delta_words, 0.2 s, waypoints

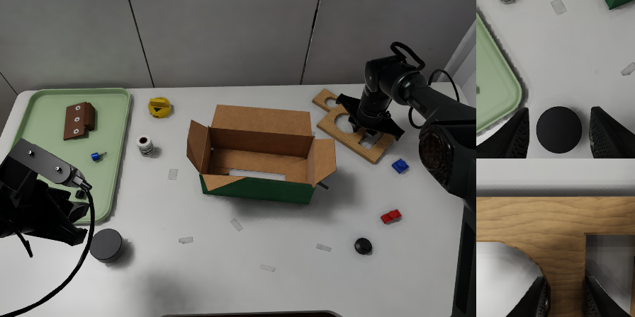R 306 683 506, 12 98 14, 74 1 -68, 22. L -254 489 223, 28 83 48, 87 0 -50, 35. Camera 698, 0 85 53, 100 0 0

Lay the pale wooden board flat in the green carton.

R left 8 up 50 near 8 tipaway 0 close 11 L right 1 tipaway 0 open 1
